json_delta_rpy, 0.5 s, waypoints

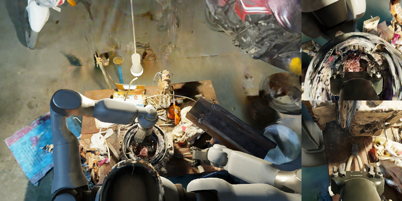R 233 -279 33, 19 27 -94, 98 -13 16, 65. L 244 -13 105, -36 6 -93, 41 91 -10, 59. Camera -2 -31 1217, 46 -2 -89, -2 -100 2

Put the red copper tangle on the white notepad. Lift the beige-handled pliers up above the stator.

{"right": {"position": {"x": 1.6, "y": 0.7, "z": -0.7}, "rotation": {"roll": -0.1, "pitch": 0.0, "yaw": -0.1}, "grip": 0.13}, "left": {"position": {"x": -2.0, "y": 0.0, "z": -2.0}, "rotation": {"roll": -0.3, "pitch": 0.3, "yaw": -0.1}, "grip": 0.06}}
